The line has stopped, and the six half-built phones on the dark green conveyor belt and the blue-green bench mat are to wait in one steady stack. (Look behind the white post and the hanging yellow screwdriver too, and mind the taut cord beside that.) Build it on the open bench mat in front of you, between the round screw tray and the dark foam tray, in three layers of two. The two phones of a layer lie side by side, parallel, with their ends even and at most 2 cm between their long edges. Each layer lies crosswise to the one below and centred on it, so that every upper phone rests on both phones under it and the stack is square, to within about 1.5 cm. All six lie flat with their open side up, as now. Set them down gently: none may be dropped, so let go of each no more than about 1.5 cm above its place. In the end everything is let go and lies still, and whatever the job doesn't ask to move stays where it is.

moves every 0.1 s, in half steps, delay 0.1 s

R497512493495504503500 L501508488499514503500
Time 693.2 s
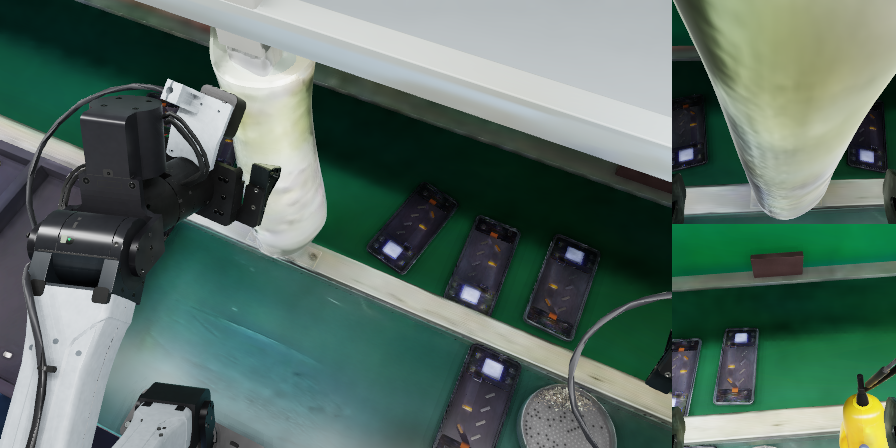C560 R598632290536557574589501455098 L472630347537555574590498457098

R493524485491510504500 L505516478497528503500
R481538482485512507500 L486526480496528506500
R471550480483512510500 L473532484494526507500
R461558478482512513500 L460540499493520508500
R457564478480512514500 L455546507491518509500
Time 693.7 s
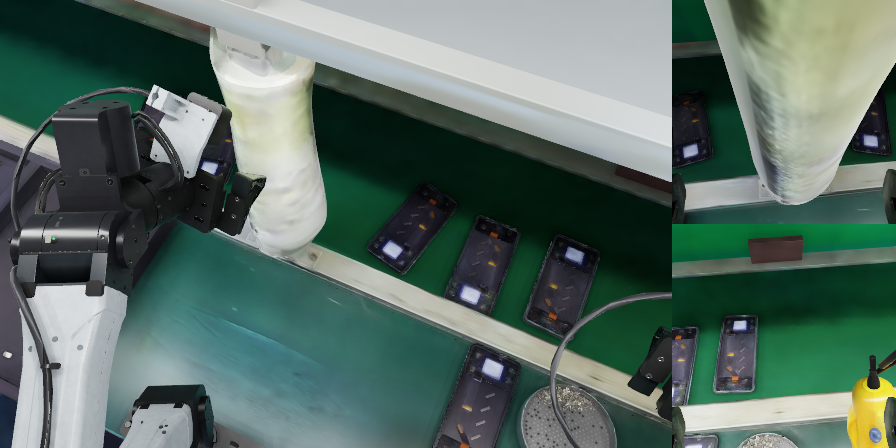C560 R593638290536562569589500454098 L465633346540558571587500451098

R452570478478510514500 L456548520487516510500
R451570479478510514500 L455548527487514510500
R452572478480512514500 L456540533487512510500
R452570478479512512500 L455532541490510511500
R454568477479512512500 L456520544492508512500
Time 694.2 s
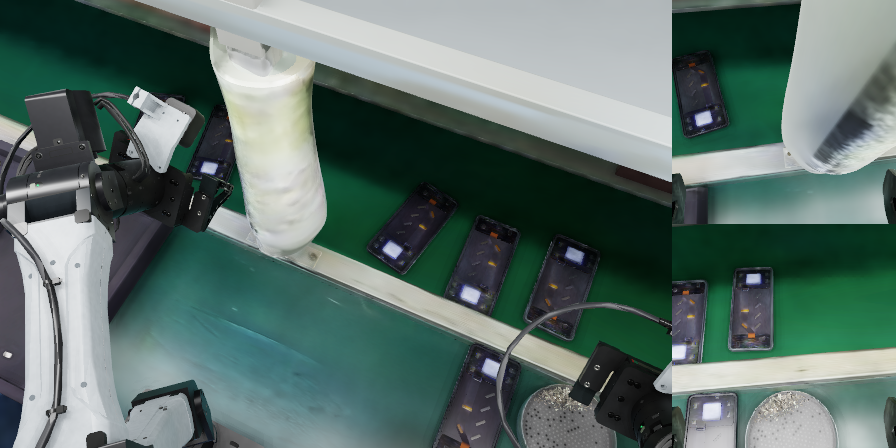C560 R581651289531573561589501455098 L454646353538570561586498449098

R457566478481514511500 L458524548490504511500
R457568478481514511500 L457534550488498512500
R457568478481512511500 L454538554484494514500
R456568481481512511500 L457540559485490516500
R456566481483512510500 L458538568487486515500
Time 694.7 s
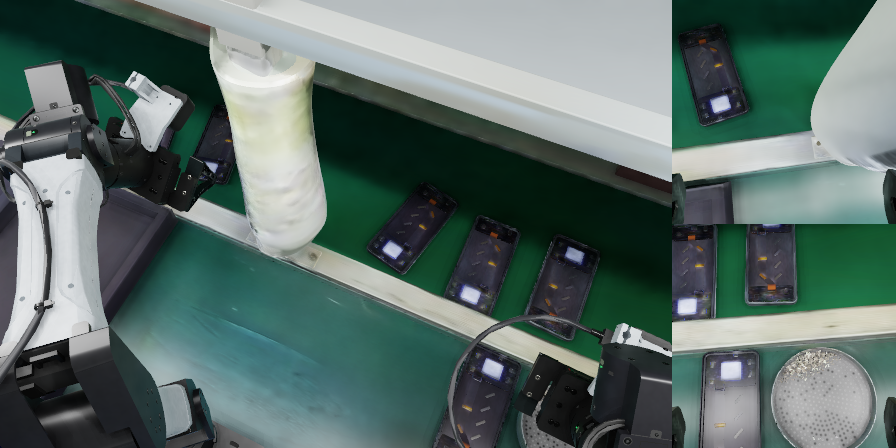C560 R571662287526580554589502455098 L447653362534577553586497449098

R454568481481512511500 L471540571487484515500
R455570483480512509500 L481540573488482512500
R454568486482510508500 L490538575488480512500
R454566486482510508500 L493540576487478510500
R455564488484508508500 L494540578489478509500
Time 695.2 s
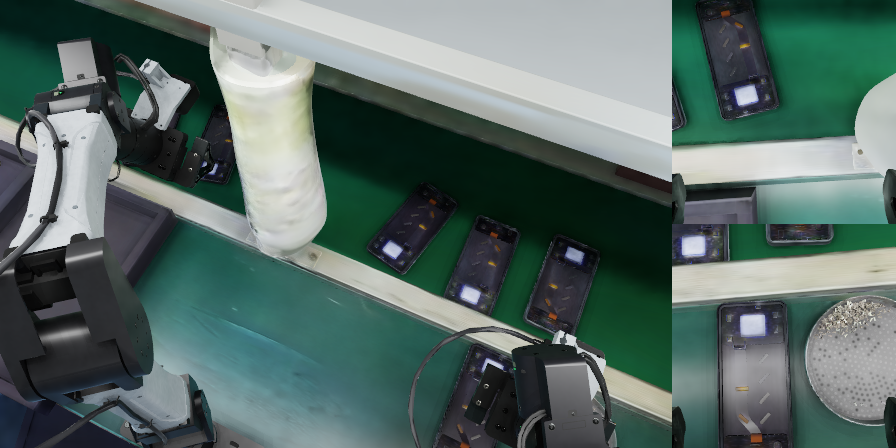C560 R558677285519589542590502456098 L444665376523586545591498458098

R456560490485508507500 L495544575488478508500
R461558487485506505500 L494546573488478508500
R466554487485506505500 L495548571488478508500
R476544487487504501500 L494552569490480507500
R480536485487502501500 L492556565487480506500
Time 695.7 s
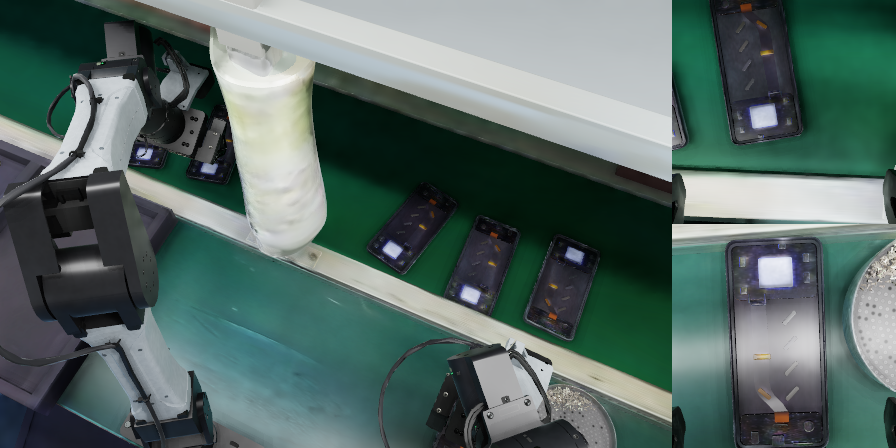C560 R549688284515593532590500456098 L444676389515591539595498467098

R490522487491502500500 L493556561489482505500
R497514488493502499500 L495550555489484505500
R501508488 L497540541491486504500
R503508488 L498532534493490503500
R503508488495502498500 L499528527495492503500
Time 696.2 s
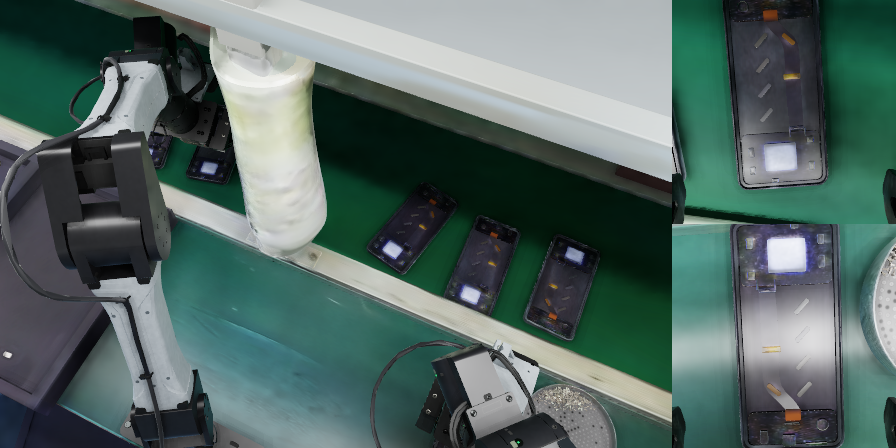C560 R548690284515594531590500456098 L443685399510593534597499475098

R505508487495502498500 L499526522494494501500
R503506488 L501526517494494501500
R504504489 L502520514494496501500
R503502492 L503518512494496501500
R504502494 L503518512494496501500
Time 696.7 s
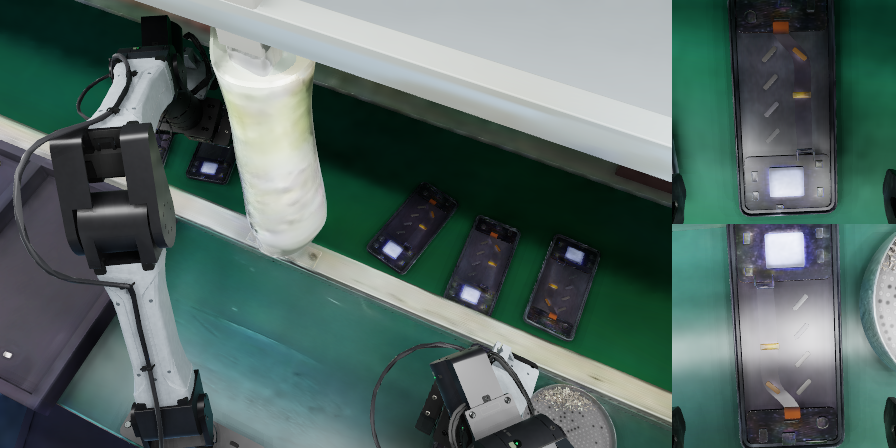C560 R547691283515594530589500455098 L443689403509594533597499477098

R503502497 L503520512494498501500
R503500497 L504522509494498501500
L504520505494498501500
L504514500494498501500
L502510499
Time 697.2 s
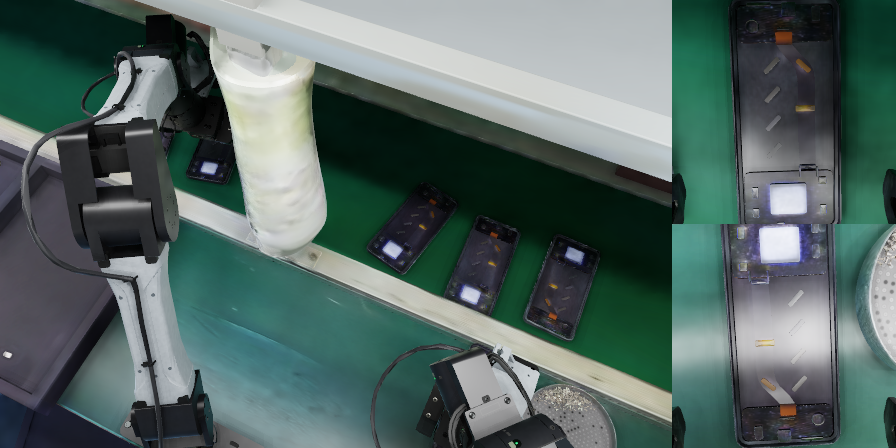C560 R548691282516594529589499455098 L443691405509594533598498478098

L502508499
L502510499
L502510499
L501510497
L501508497
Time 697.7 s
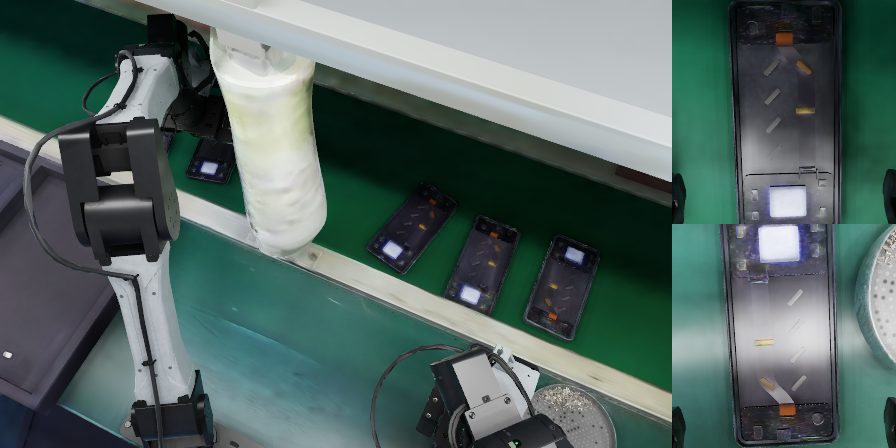C560 R548691282516594529589499455098 L444691405508594532598498479098

L501504497
hold
hold
hold
R495512528508496503492 L502512514504500500500
R491526553518492505492 L503526530507498501500
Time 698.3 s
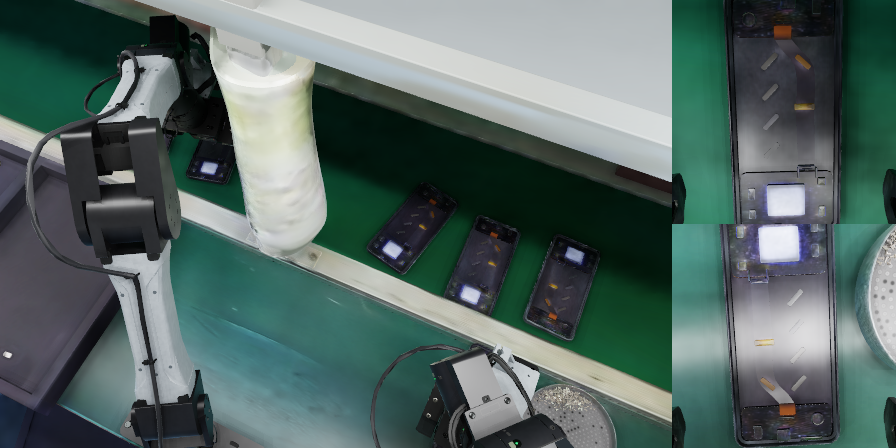C560 R548691282516594529589499455096 L444692405508595531598498479098

R496552553513494505494 L505548535507498501500
R503566545508496503500 L508564536504498500500
R504562529501498502500 L506560528503500501500
R503554521499498503500 L504552522503500501500
R498532519 L500528520
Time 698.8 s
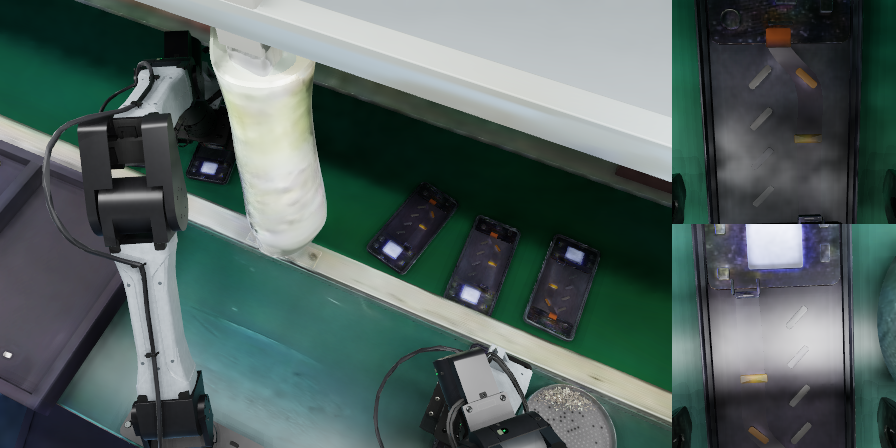C560 R550702285517594529590497456092 L445703408508595529598498479098

R496520515502496504500 L499510518
R491508515503496505500 L500502513
R492506512 L500502509
R493504508 L499504507
R494504505 L501504506
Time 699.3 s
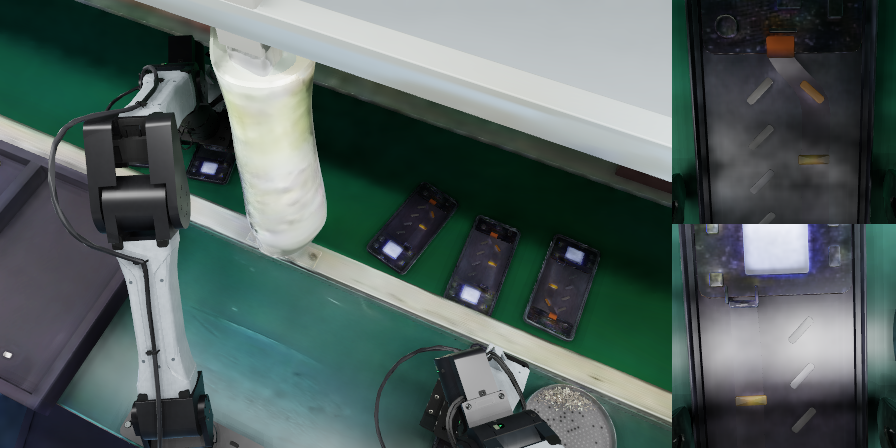C560 R551705287517594529590497456092 L445705410507595531598499480098

R494504505 L500504504
R494504505 L501504502
R494504505
R495504503
R498504501498500501473 L501504497497500499467
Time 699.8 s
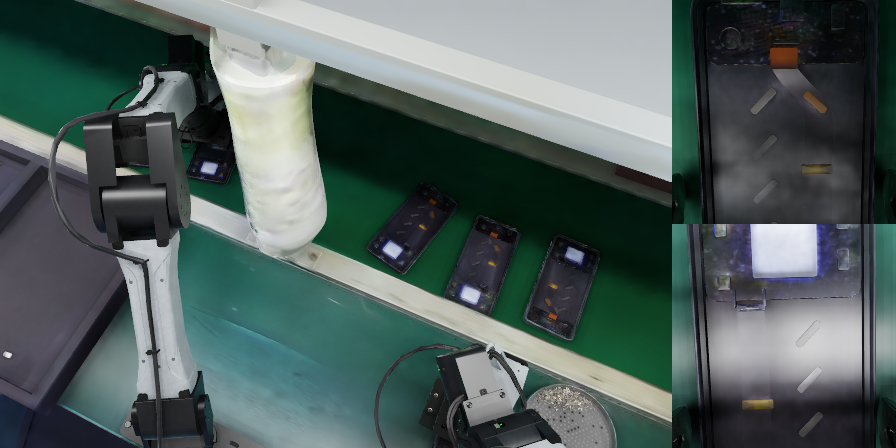C560 R550705288515594530590499457092 L445705411507594532598499480098

R499502498498500501473 L500504496497500499467
R501498497497500499485 L498504496497500499482
R501498497499500498485 L498504496497500499486
R501492497499500498485 L499496498497500499486
R501484497 L501490502498500501486
R502468495497502499490 L499472498496500500490
